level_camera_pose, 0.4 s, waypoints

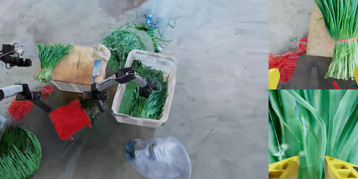R 83 1487 671, -2 100 0, 96 2 -28, 31. L -886 1138 801, 1 91 41, 100 0 0, 94. Camera 1703, 0 89 45, 100 0 0
R521872418498600500596502472031 L279785450501591541600500500094

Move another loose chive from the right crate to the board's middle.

R522872418499600500596501472032 L279785450500592540600500500094
